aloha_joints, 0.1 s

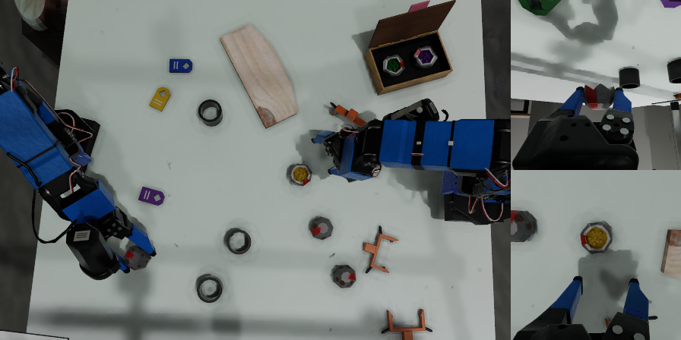R joints 8 6 27 49 -46, 22 -103 62, 0 15 -99, 80 59 9, 47. L joints 44 -39 72 7 93, -162 176 74, -59 -47 -65, 62 -78 0, 37. Camera -118 1 722, 16 2 -99, 12 -99 0
[0.768, -0.684, 1.264, 0.128, 1.617, 0.33, 0.144, 0.107, 0.466, 0.849, -0.810, 0.41]

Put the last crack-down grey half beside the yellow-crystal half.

[0.768, -0.684, 1.264, 0.128, 1.617, 0.00, 0.110, 0.226, 0.324, 0.917, -0.809, 0.42]
